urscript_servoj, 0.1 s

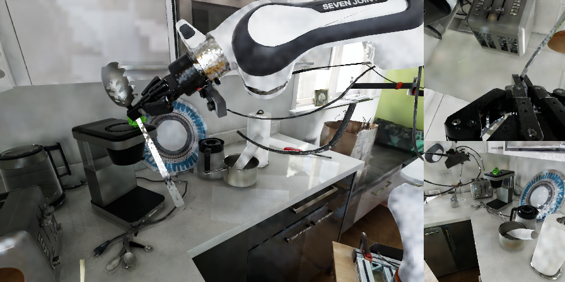R joints 34 -13 -16 -115 26 157 -58, 646 209 446, 72 45 -53, -66 67 -33, 7. Camera 305 525 540, 42 -84 -35, -90 -44 -2
servoj([0.5970, -0.2300, -0.2798, -2.0046, 0.4515, 2.7477, -1.0182])
rq_move(235)

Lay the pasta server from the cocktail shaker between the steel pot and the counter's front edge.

servoj([0.4949, -0.3249, -0.2271, -2.1074, 0.2511, 2.6738, -0.9509])
rq_move(254)
